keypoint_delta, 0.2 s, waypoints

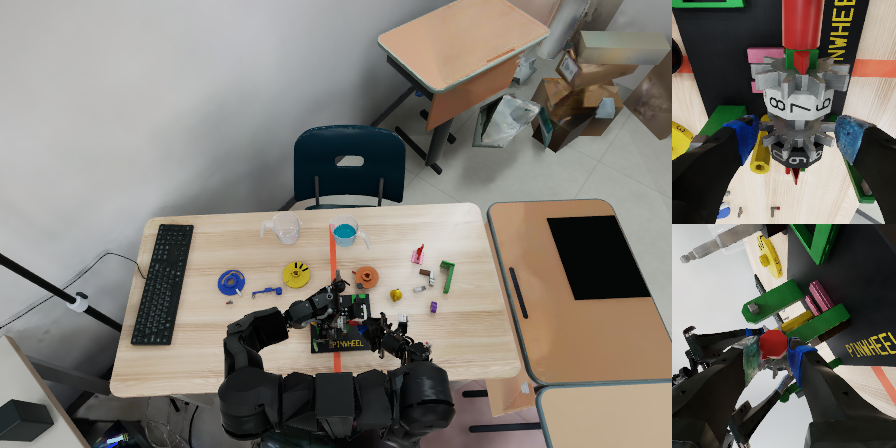R 49 1154 336, -73 35 58, 3 87 -49, 18. L -33 1153 332, 2 100 1, 5 1 -100, 56. Camera 1242, -1 87 50, 100 2 0

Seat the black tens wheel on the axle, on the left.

R499500499502488509502510496 L500500500501500487499500512
